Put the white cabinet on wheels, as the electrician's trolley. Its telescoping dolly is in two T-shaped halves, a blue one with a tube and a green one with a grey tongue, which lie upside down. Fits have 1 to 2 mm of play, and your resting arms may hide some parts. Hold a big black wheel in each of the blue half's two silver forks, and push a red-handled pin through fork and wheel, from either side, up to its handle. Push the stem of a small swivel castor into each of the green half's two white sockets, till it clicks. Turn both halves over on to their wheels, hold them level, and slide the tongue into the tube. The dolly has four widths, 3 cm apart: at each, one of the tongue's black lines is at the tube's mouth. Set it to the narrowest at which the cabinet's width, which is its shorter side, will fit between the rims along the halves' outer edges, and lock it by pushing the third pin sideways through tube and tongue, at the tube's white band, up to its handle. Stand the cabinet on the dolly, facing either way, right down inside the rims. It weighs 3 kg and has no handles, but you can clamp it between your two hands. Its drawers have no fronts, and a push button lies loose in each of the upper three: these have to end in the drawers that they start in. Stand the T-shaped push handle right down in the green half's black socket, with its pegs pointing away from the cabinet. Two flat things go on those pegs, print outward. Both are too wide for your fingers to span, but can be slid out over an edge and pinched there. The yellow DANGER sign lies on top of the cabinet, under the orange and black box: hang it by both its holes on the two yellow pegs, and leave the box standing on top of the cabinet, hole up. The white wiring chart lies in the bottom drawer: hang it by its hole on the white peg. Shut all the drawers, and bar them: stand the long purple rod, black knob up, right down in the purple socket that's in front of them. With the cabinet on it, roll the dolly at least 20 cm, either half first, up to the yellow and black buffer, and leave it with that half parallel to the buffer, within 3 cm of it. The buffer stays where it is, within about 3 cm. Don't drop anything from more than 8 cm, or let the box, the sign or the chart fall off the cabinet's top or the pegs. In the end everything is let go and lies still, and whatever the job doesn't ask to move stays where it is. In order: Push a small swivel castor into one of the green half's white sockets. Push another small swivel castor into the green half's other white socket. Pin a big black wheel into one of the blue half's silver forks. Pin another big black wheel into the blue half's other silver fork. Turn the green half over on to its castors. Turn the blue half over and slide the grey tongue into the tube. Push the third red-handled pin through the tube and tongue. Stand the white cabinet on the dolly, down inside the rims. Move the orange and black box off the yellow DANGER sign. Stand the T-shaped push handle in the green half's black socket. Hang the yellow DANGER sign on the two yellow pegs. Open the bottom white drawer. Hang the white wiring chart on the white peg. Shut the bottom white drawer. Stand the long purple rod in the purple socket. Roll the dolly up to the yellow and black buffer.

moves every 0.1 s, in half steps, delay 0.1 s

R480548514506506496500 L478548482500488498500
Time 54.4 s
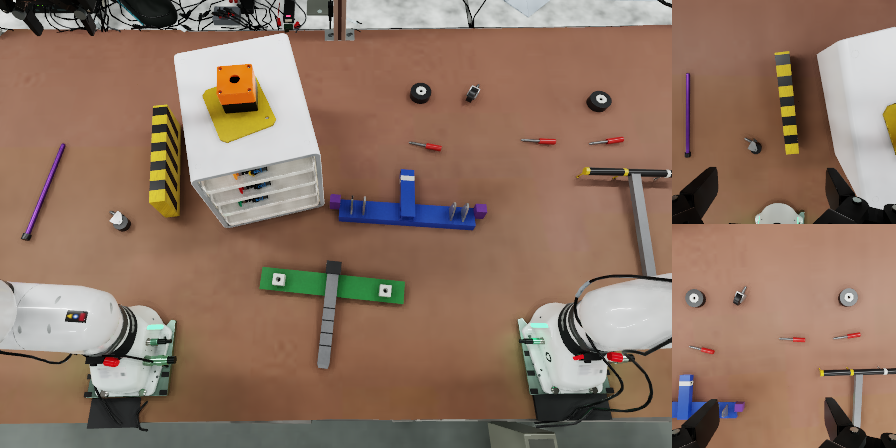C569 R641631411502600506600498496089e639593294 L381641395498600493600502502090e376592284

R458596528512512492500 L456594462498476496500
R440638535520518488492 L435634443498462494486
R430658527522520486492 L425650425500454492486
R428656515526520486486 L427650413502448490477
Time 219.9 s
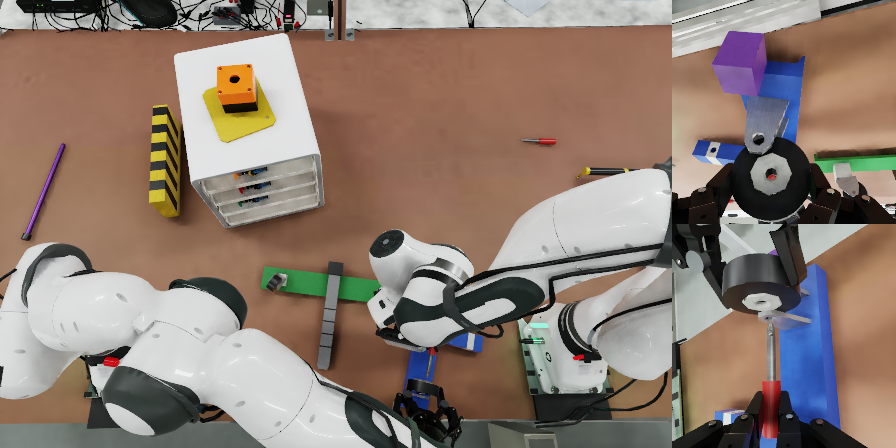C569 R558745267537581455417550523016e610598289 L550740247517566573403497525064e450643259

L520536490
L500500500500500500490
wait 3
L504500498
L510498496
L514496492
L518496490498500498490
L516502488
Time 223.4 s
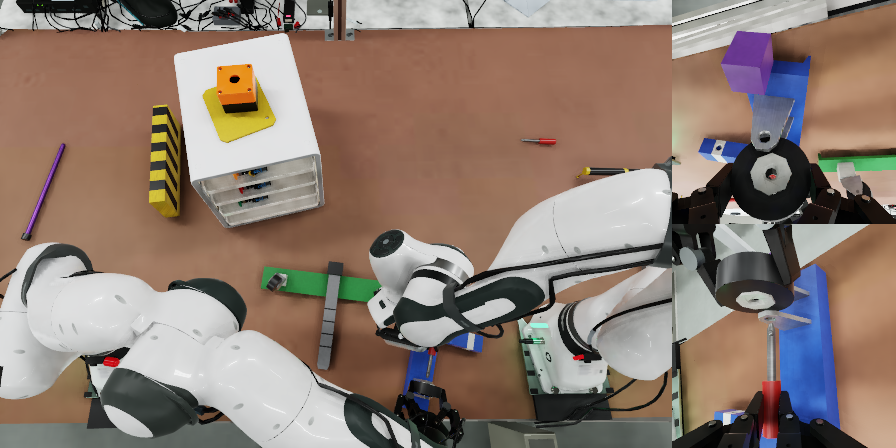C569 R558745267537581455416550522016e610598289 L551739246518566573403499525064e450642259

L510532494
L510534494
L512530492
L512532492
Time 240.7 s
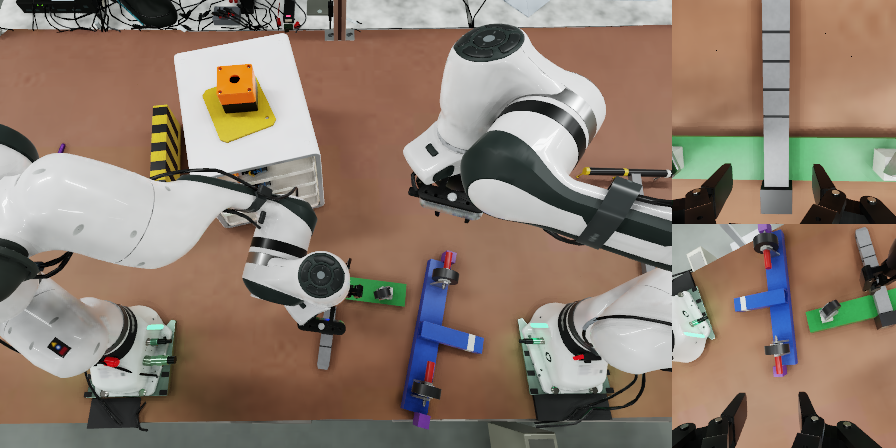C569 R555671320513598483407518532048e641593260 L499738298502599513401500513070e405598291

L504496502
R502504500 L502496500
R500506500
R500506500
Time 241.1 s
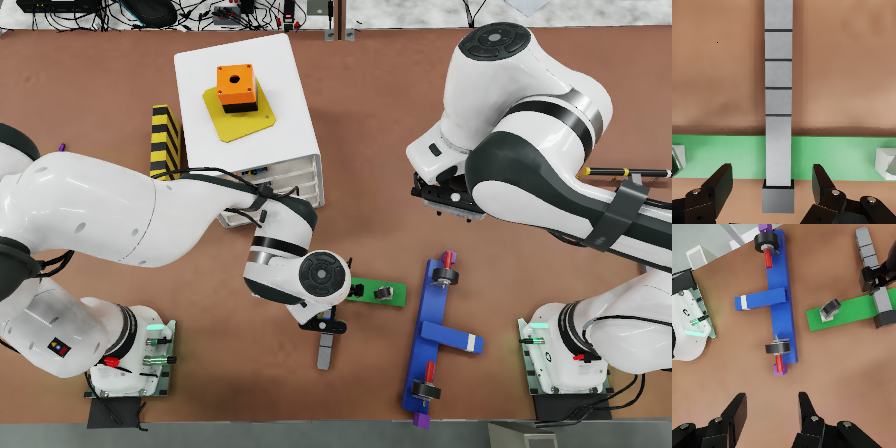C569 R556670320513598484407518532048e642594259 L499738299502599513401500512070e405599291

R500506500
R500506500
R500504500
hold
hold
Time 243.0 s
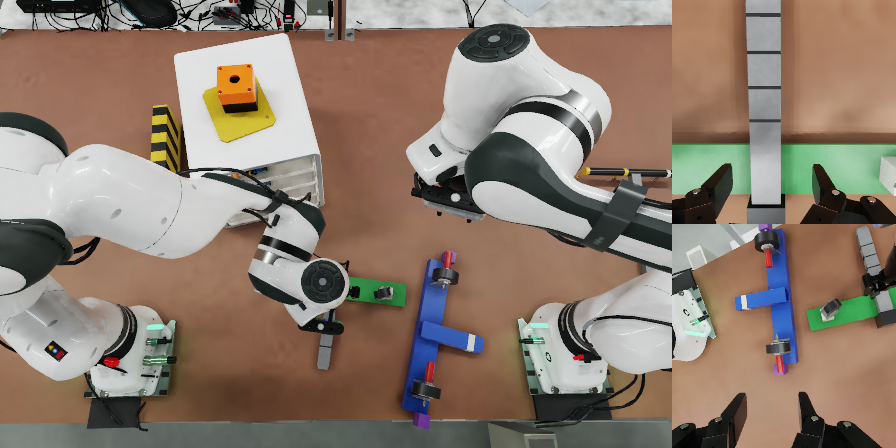C569 R556670320513598484407518532048e642594259 L497748300499599515401497512070e410602297

L514528500
L512526500
L512526500
L510526498
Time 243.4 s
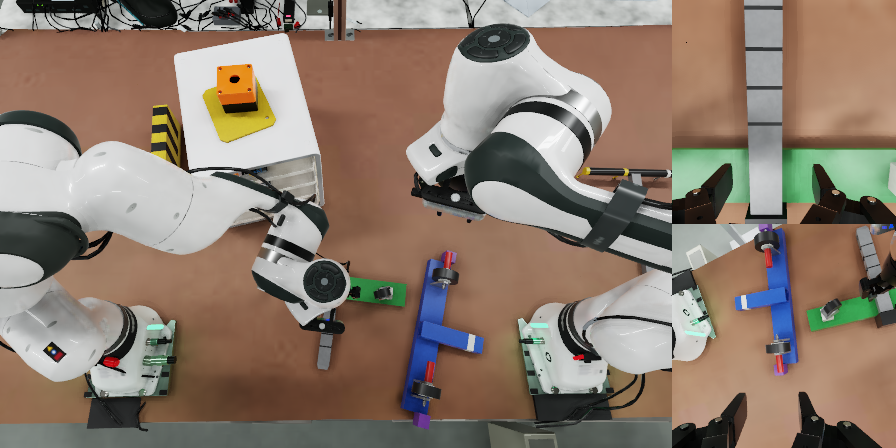C569 R556670320513598484407518532048e642594259 L497751301499599515401497512070e412604299

L510522498
L510516496
L510512496
L510510498
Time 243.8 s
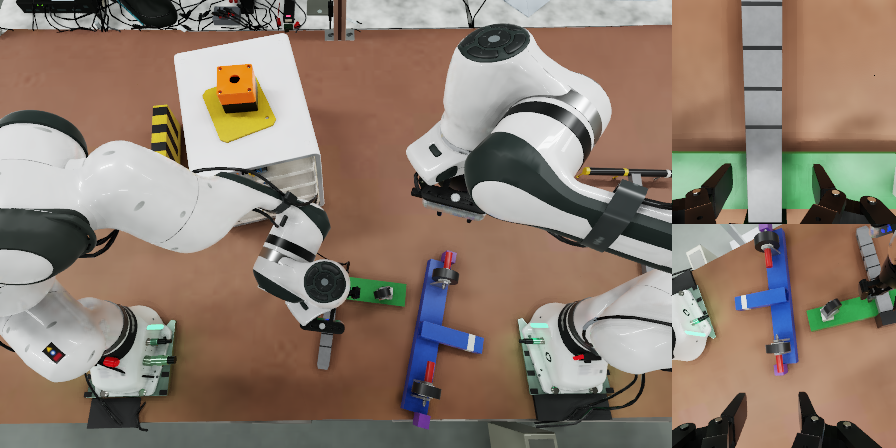C569 R556670320513598484407518532048e642594259 L497753301499599515401497512070e414605300

L510508498498502498460
L510508498498502498460
L508508496498500498460
L506508498498500498460
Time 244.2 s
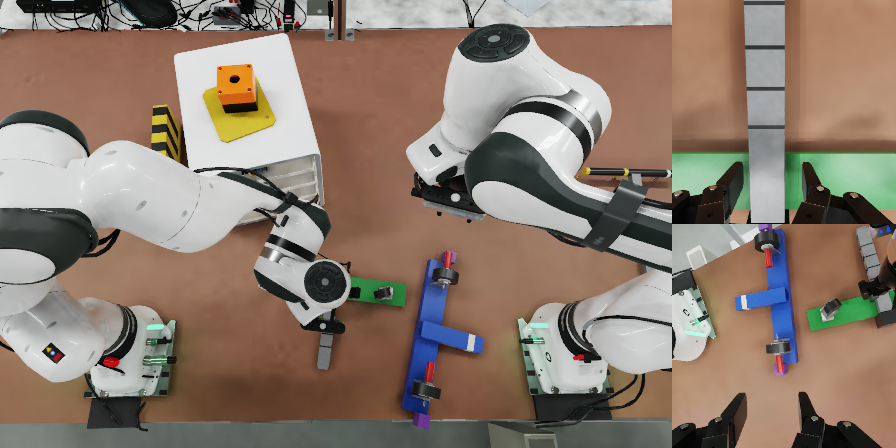C569 R556670320513598484407518532048e642594259 L498753301500599515401498513045e414606300

L504506498498500500462
L500504500498500500470
L500504500498500500470
L500504500498500500470
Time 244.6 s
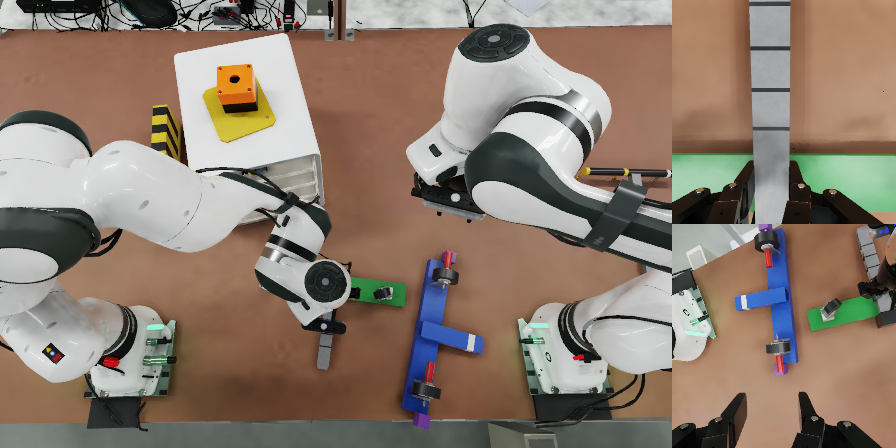C569 R556670320513598484407518532048e642594259 L499753301500599514401499513030e414606301

L500504500
L500504500
L500504500
L500504500
L500504500
L500504500
L500504500
L500504500
L500504500
L500504500
L500504500
L500504500
R494512500496526504500 L500504500
R490524500492552506500 L500504500
R490530500488574508506 L500504500
R492530502486584508506 L500504500
R496526502482586506510 L500504500
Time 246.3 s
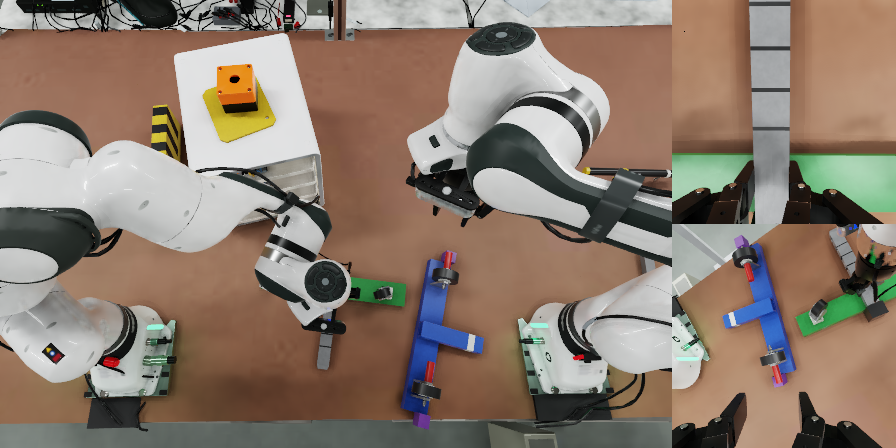C569 R554674320506597478416517552051e642594259 L499753301500599514401499513030e414606301

R498520500480588504500 L500504500
R498516500478588502507 L500504500
R498514500476588500500 L500504500
R500512498474586498506 L500504500
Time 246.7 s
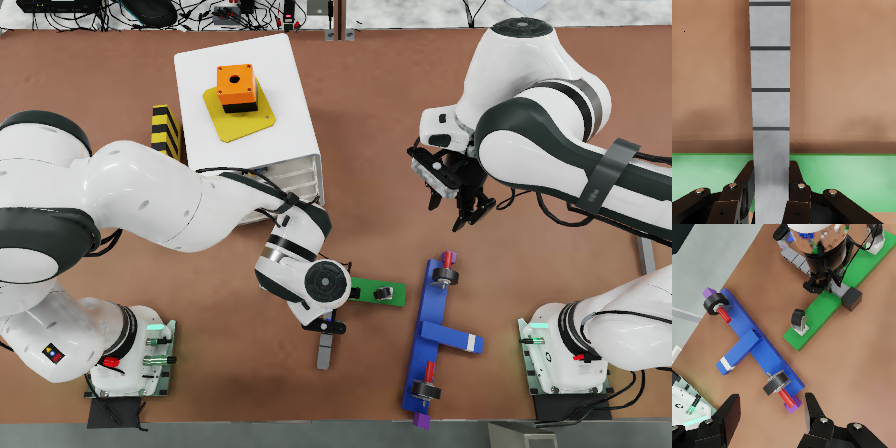C569 R553678321492594467445524580060e641593260 L499753301500599514401499513030e414606301

R502510498470586498500 L500504500
R502510498468584496507 L500476500
R502508498466582494500 L500448500
R502508496462580492507 L502414500500502498490
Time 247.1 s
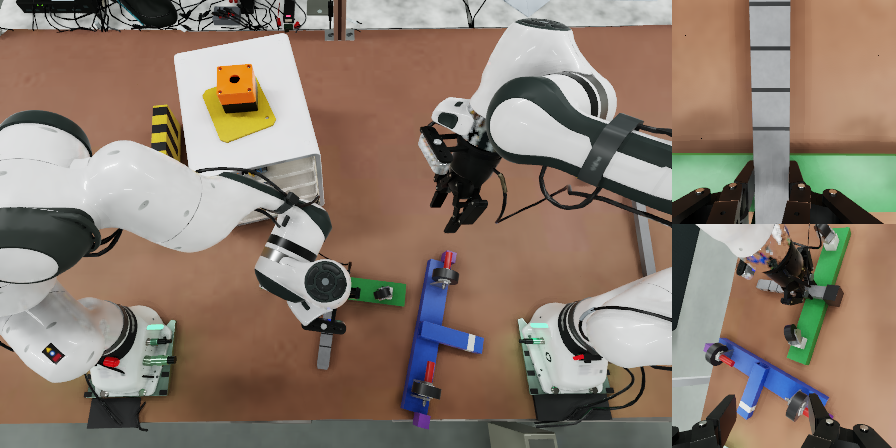C569 R552681321478588458483539590067e641593260 L499753301500599514401499513030e414606300

R500508496460580490500 L504384504504504496490
R500508498456578488506 L534354520516516488490
R498508498452576486500 L560334535528526480490
R498508500448574486506 L590338541538534472490
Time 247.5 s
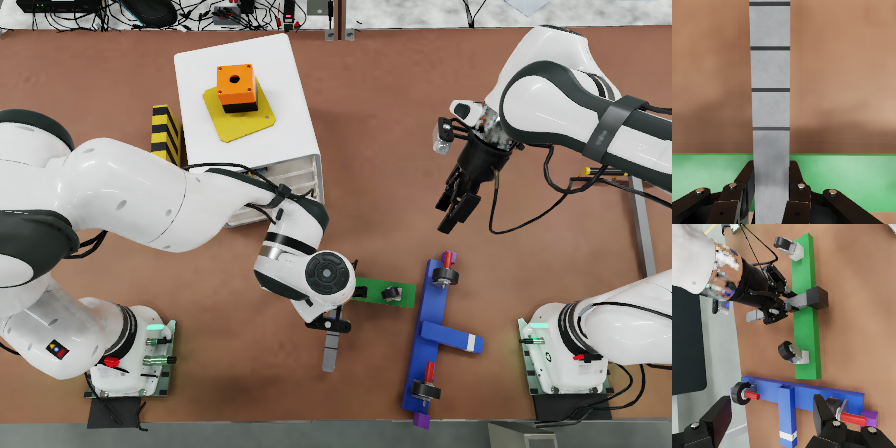C569 R552683321464580451519557580073e640593260 L504743300506599512401504517030e410603298

R496508500446570486500 L612348543544538468490
R496510500442566483506 L622362541550544464490
R494510500438564483500 L624372539554546462490
R494508500434562481506 L604376531558546461490
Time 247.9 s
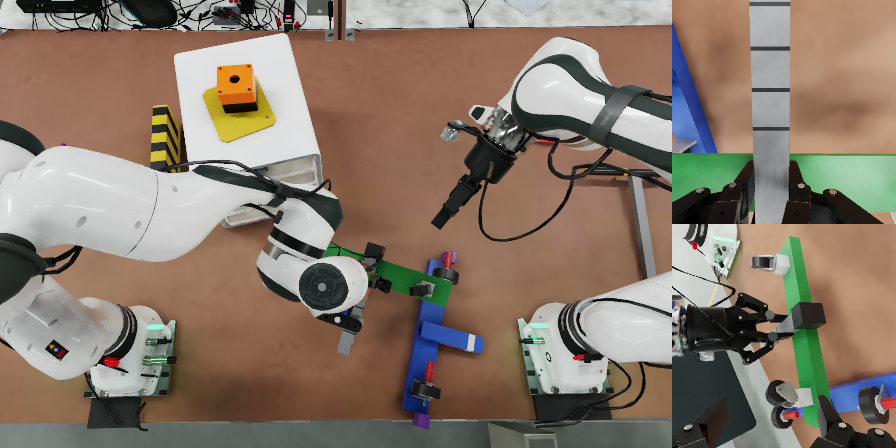C569 R552685321451570447548572551080e639593262 L522725306526592529409514539030e407599292

R494506500430558481500 L582376525560544461490
R492504500428554481506 L544370516562542463490
R492504500426552481500 L514360510566538463490
R492502500424550481500 L486344508566534465490
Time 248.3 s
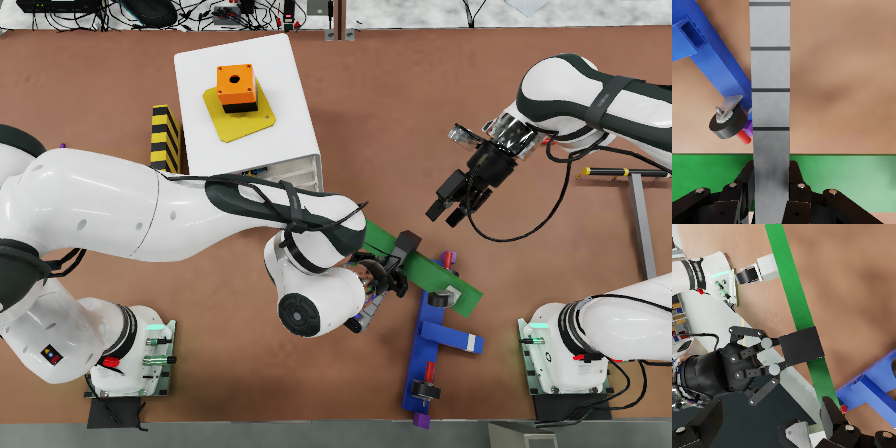C569 R551688321441557443565576509086e638592267 L534714309552574543425515564030e407599290

R492502500422548481500 L464334506566528467490
R490500500420544481500 L460346508556518473490
R490500500420540481500 L464360512546508476490
R490500500418536479500 L476384514534502482490
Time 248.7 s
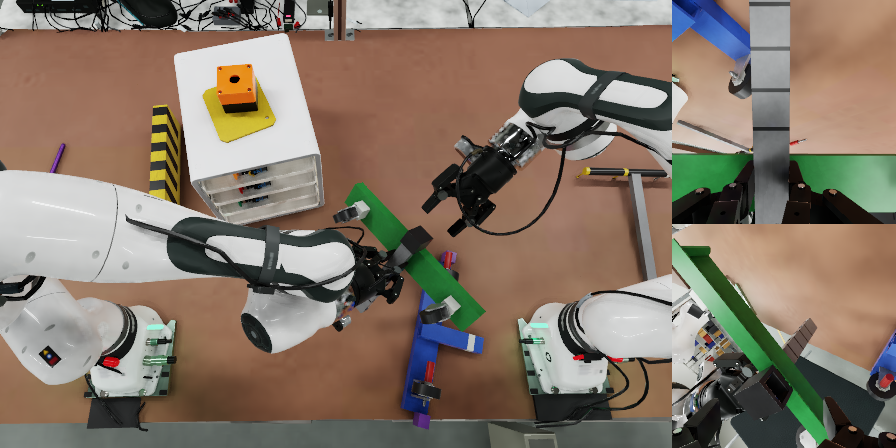C569 R550690321431542441569564466087e636592274 L534700308568555548439507579030e400595282

R488500500416534479500 L486404516526498486490
R486498498414530481500 L492420516522498488490
R484496496414528481500 L496426518520498488490
R478494492416524483500 L494434516518498490490
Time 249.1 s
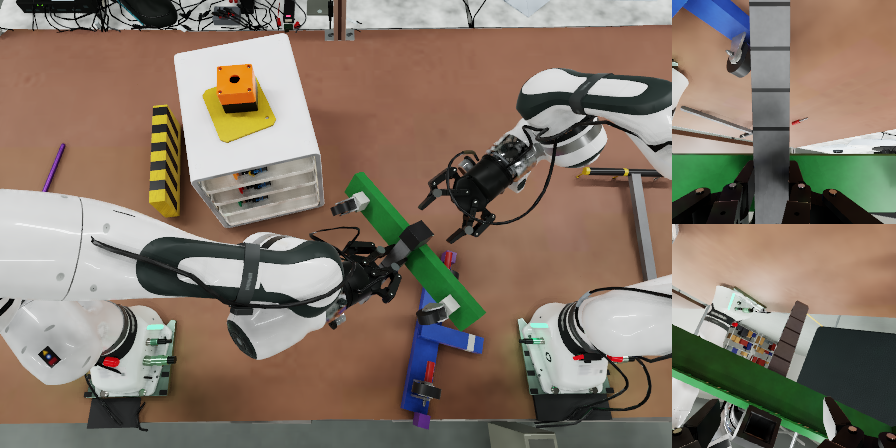C569 R549692320425526439566535433087e634592283 L533693308571549550441503581030e395594277

R472492488420520485500 L494436514516496490490
R470490486444512491500 L494436512514496490490
R468490484466506496500 L494436512514496490490
R470488482482502498500 L494436512514496490490
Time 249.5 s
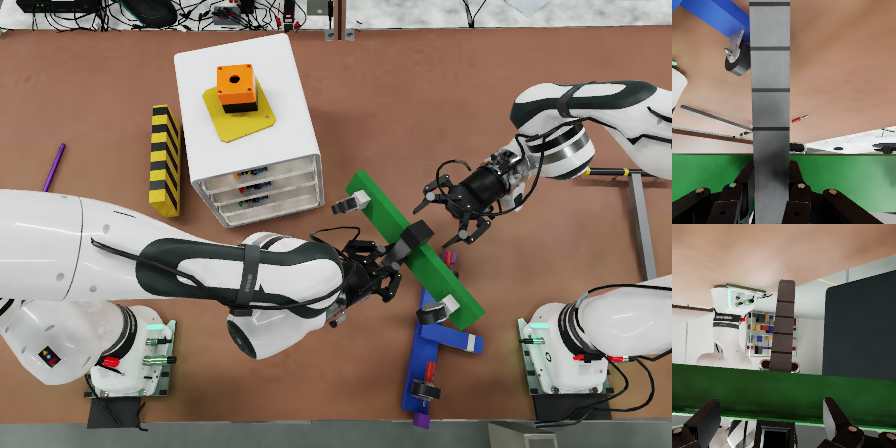C569 R546693319420512441560505420087e632593291 L533693308572548551441503581030e395594276

R470484480488500500500 L494436512514496490490
R476484484492500500500 L494440510514496492490
R484486490 L492450504512498492490
R488488494 L490466502508498496490
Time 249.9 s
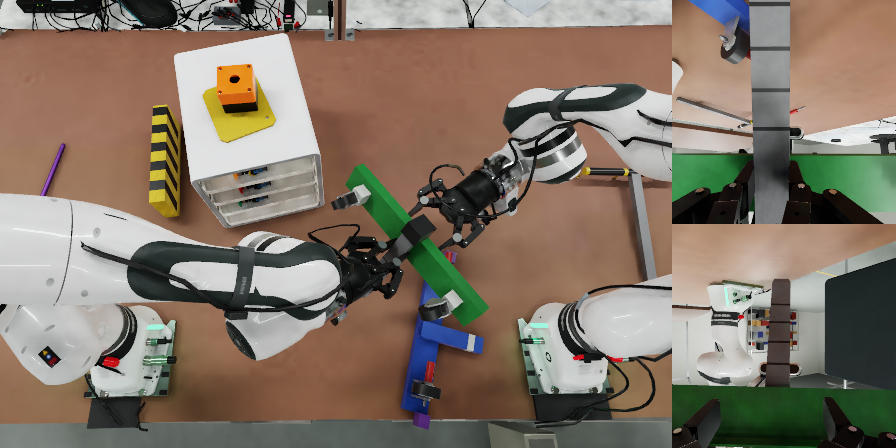C569 R543693317420510440560502420087e631594293 L534688310572544553440501580030e394593275

R490488496 L490482500
R492490496 L494496502
R492490496 L498504502
R494490494 L502510504
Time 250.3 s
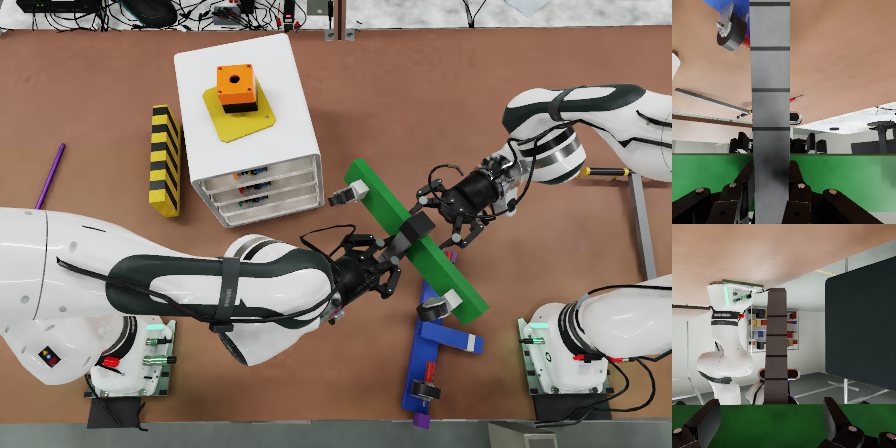C569 R542692317420509440560501420087e631594292 L532684309573541555440499580030e391593271

R496492496 L504510502
R500494498 L506508502
R504494502 L506506502
R504494502 L506506502
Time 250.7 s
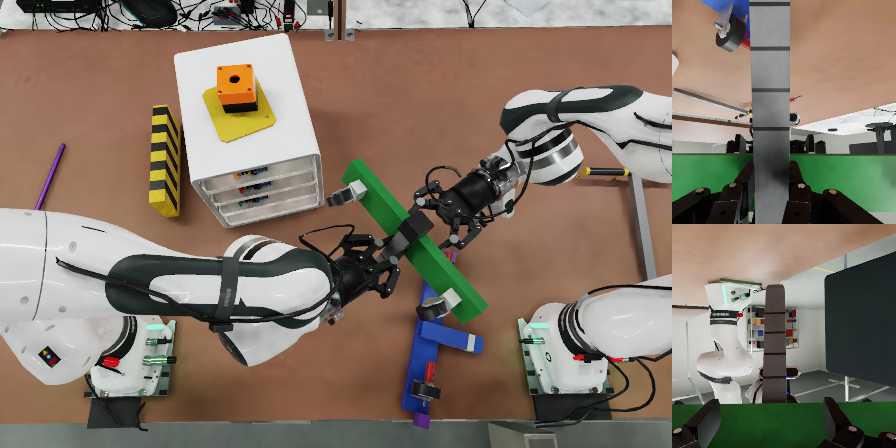C569 R541692316420509440560499420087e631594292 L532684310573541555440500580030e390593271

R504494502 L506506502
R504494498 L506506500
R502496496 L506506500
R502496496 L506506500
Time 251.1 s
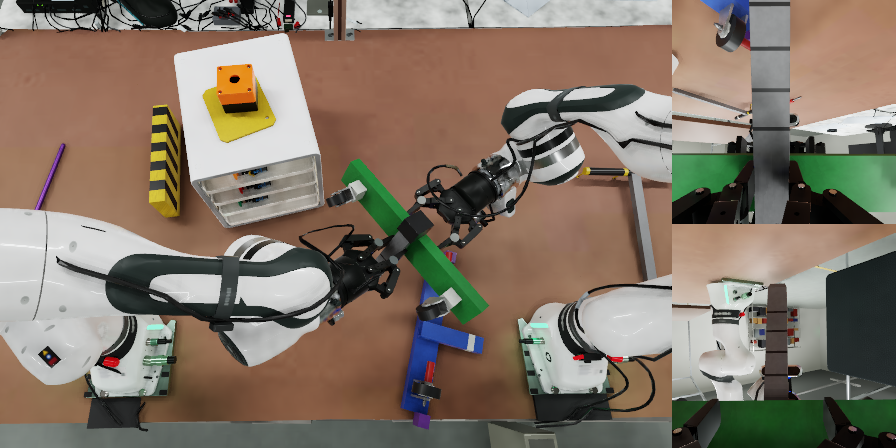C569 R541692317420508441559499420087e631594292 L532685310572541555439500580030e391593271

R502498496 L506502502
R502498498 L508500502
L506498500
L506498500
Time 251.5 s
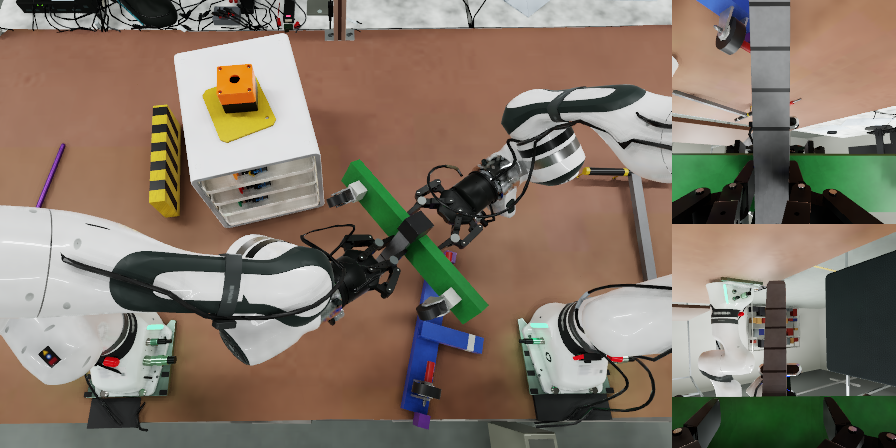C569 R541691316420508441560500420087e631593292 L532685310572542555439500580030e391593272

hold
hold
hold
hold
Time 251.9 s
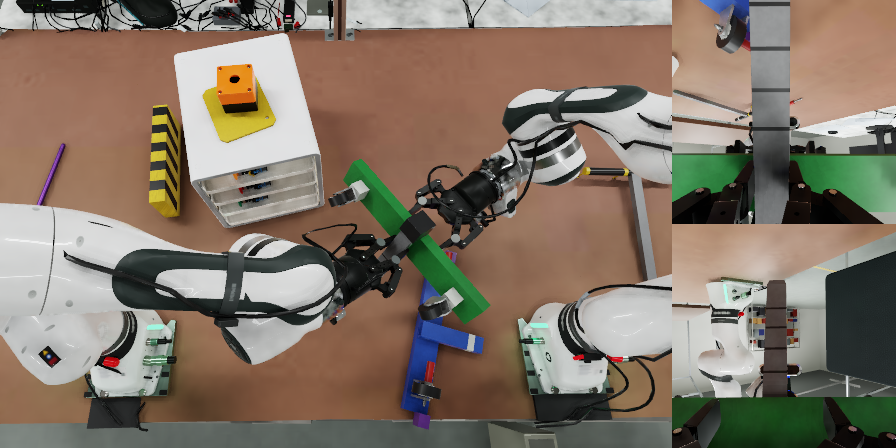C569 R541691316420508441560500420087e631593291 L533685310572542555440500580030e392593272

hold
R476504484
R456506470
R442508461
R440512459
R448512466
R456512474
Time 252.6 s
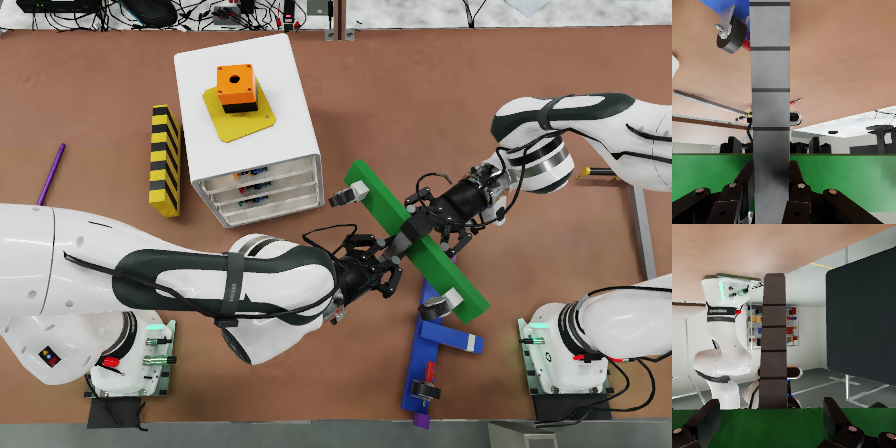C569 R535691311420507440560499420087e630593290 L533685310572542555440500580030e392593272

R464510482
R470510486
R474508488500500498500
R474506486
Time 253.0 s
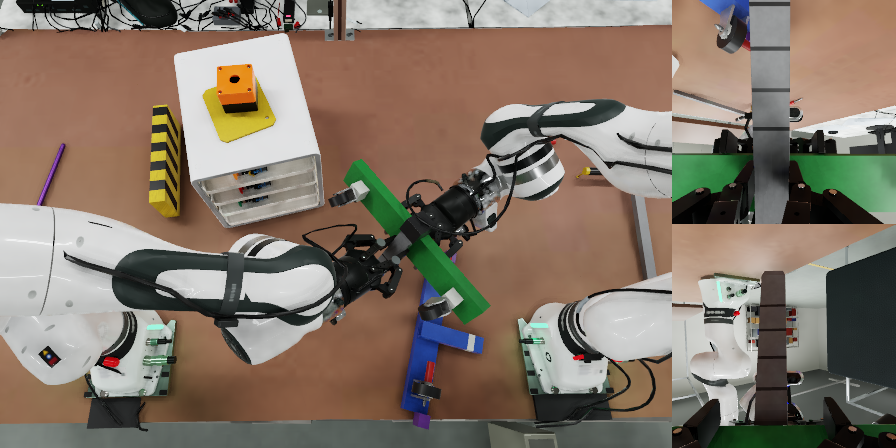C569 R530692308420508440560499420087e629593290 L533685310572542555440500580030e392593272

R472508486
R470508488
R474508490
R478506494
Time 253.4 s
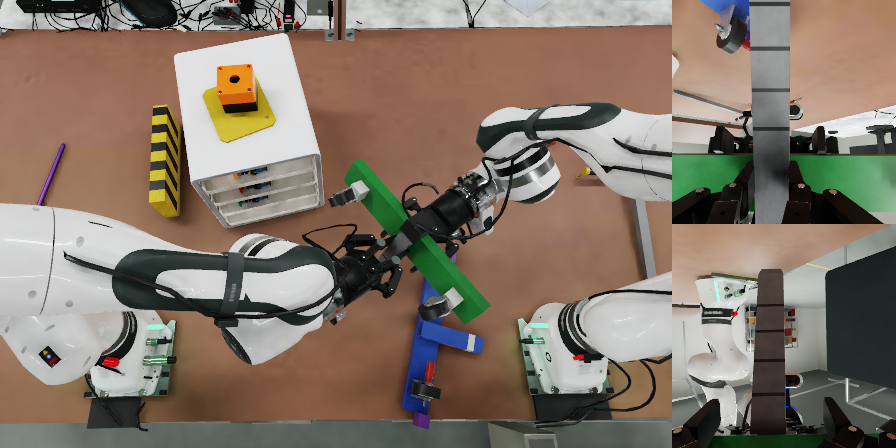C569 R528692306421508440560499420087e628593289 L533685310572542555440500580030e392593272

R484506498
R486506500
R486506500
R486506500500502500460
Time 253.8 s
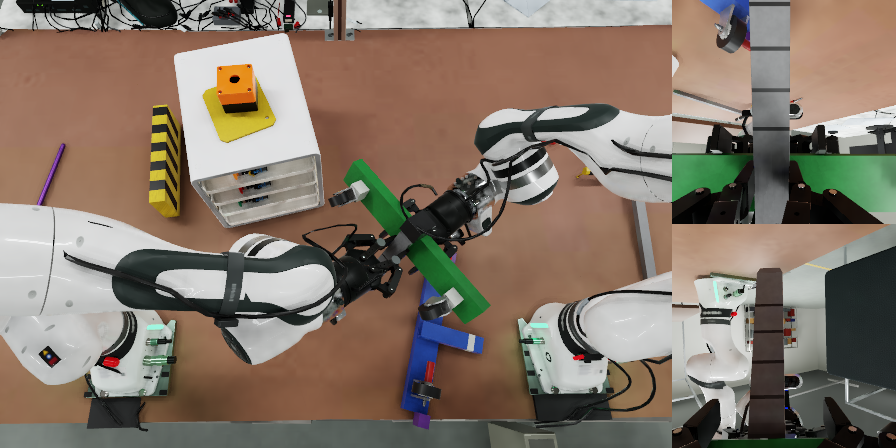C569 R528692305421508440561499420087e628593289 L533685310572542555440500580030e392593272

R488506500500500500460
R490506500500500500460
R494504502500500500460
R496504506500500500460
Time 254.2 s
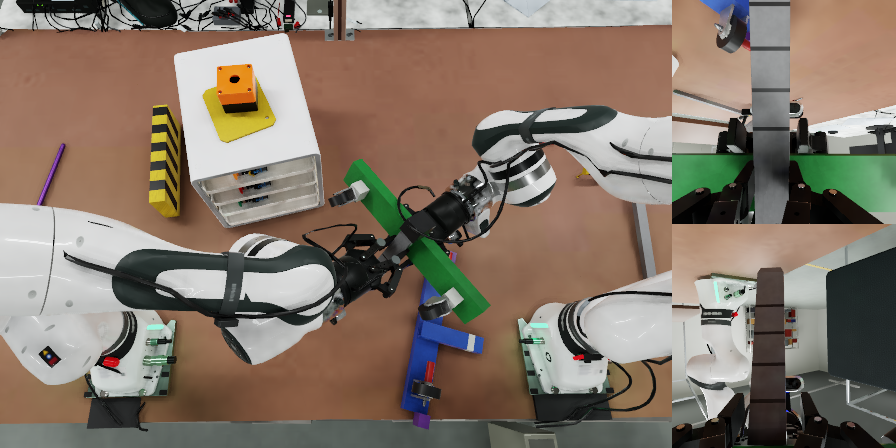C569 R526693305421509440560499420048e628593289 L533685310572542555440500580030e392593272

R498502506500500500460
R500502502498500500470
R500502502498500500470
R500502502498500500470
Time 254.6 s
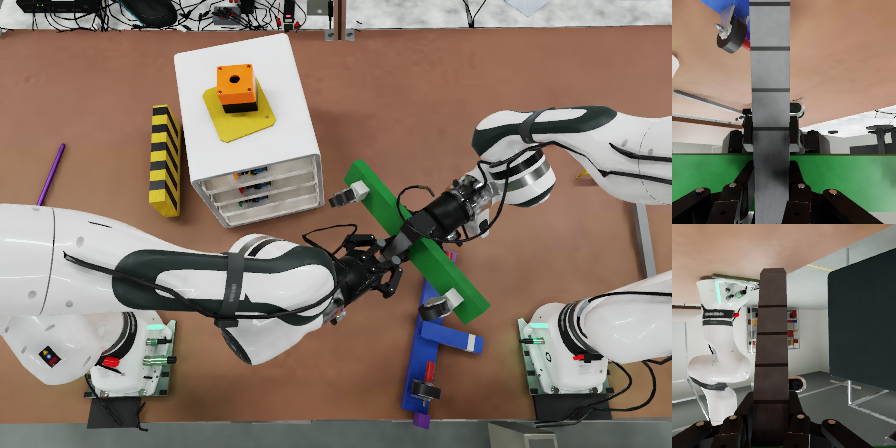C569 R526693305420509440560499420030e628593289 L533685310572542555440500580030e392593272

hold
hold
hold
hold
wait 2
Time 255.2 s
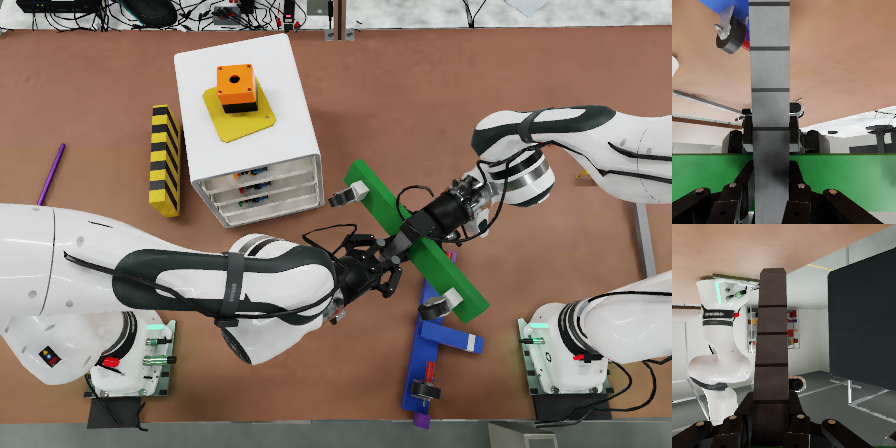C569 R526693305420509440560499420030e627594289 L533685310572542555440500580030e392593272

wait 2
L500496498
L500496498
L500496498
L500496498
L500496498500500498540
L500496498500500498540
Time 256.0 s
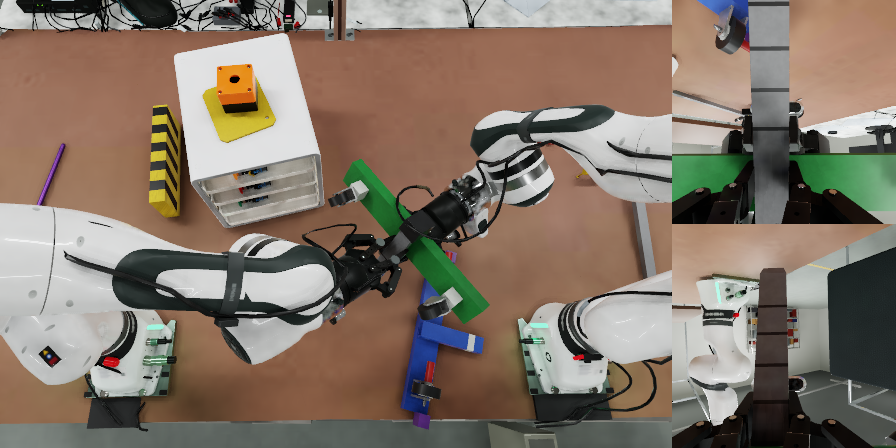C569 R526693305420508440560499420030e627594290 L532685310572542555440500580030e392593272

L500496498500500498540
L498500498500500500532
R500492496 L496510496500500502519
R498488496 L494514496498500502506
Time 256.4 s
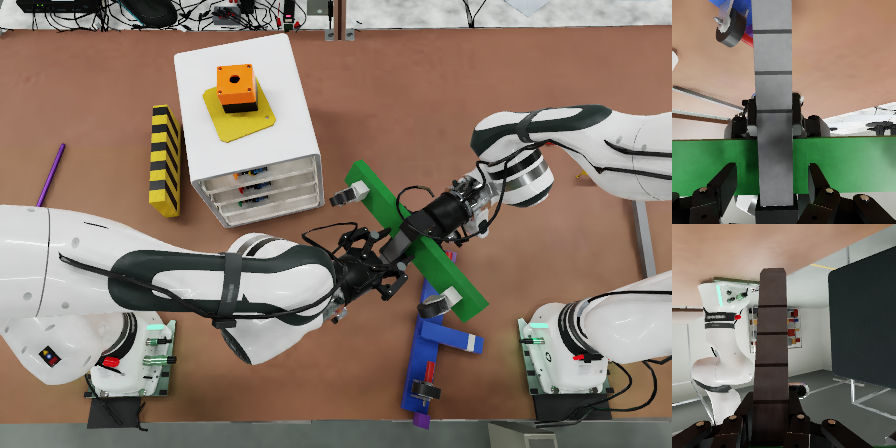C569 R526694306420508441559497419030e627594291 L533683310573541555440500580067e391593272

R498488496504496502490 L494516496
R498488496504496502490 L494516498
R500488494504496502490 L496514498
R500490494 L498510498
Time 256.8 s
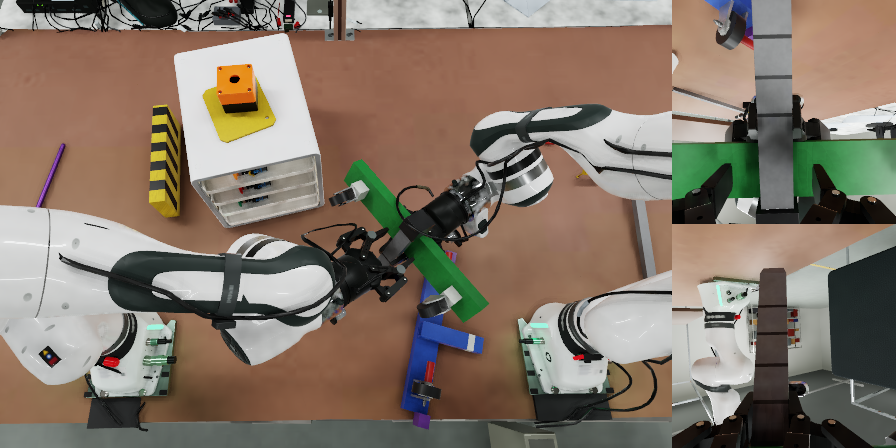C569 R526694306420508441559497420030e627594291 L533684310573541555440499580070e391593272

R502492494 L500506498
R502494496
R502496496
R502496498 L482490486
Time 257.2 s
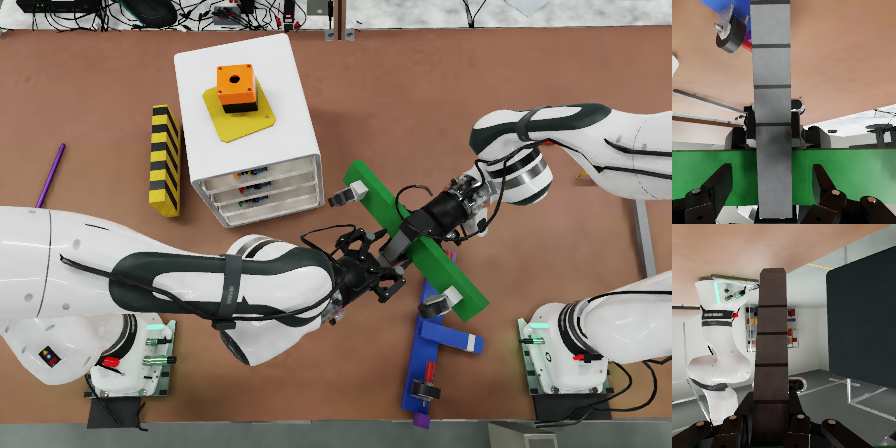C569 R526693306421508440560498420030e627594291 L532685310572542555440500580070e391593272

L462478470
L442466455
L424452451
R502504500 L418430455488490494500
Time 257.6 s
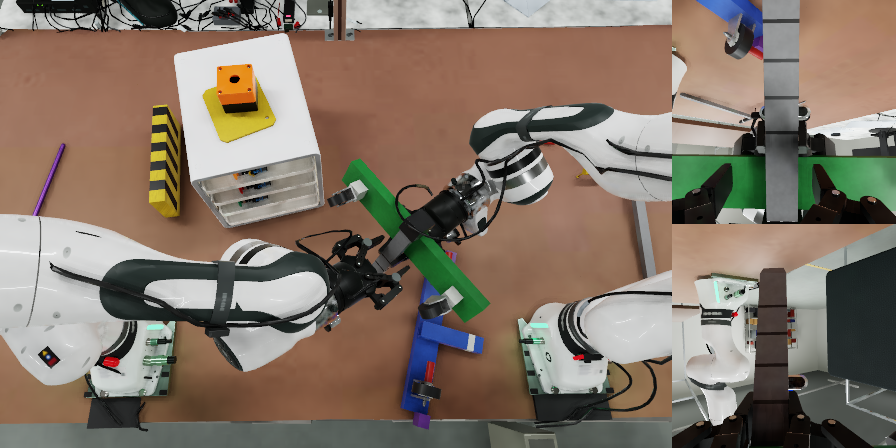C569 R526693306421508439561499421030e627594290 L530685305573543553441501581070e388593268

R504504500 L418416463476484492500
R514512550524504508490 L454406506458474488500
R523518602550508516490 L490404544448468486500
R535518650572510521490 L515414578438462485500
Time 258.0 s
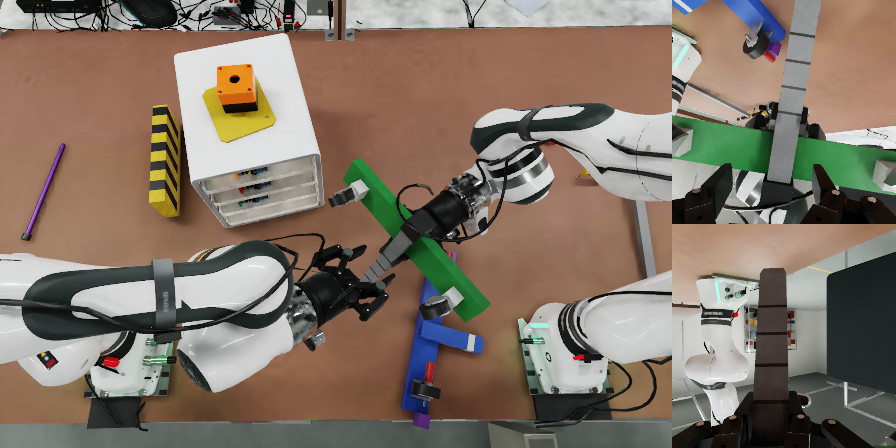C569 R527694307421510440561505421030e628594290 L522674300570548553434516573070e376593258

R540512676580510523490 L531430594432462485500
R548508680584506521490 L531438594432460485500
R552508674586502519490 L527444590432460487500
R560512667586498517490 L509448580432458489500
